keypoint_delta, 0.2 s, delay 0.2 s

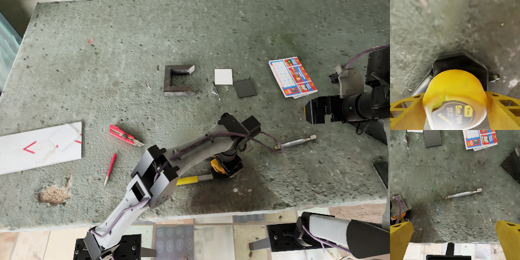R 345 533 339, -5 89 46, 100 1 8, 94. L 87 799 295, -2 100 -1, 57 0 -82, 63. Camera 847, -2 88 48, 100 2 0

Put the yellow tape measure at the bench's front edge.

R500500500 L466428488474501534526500471
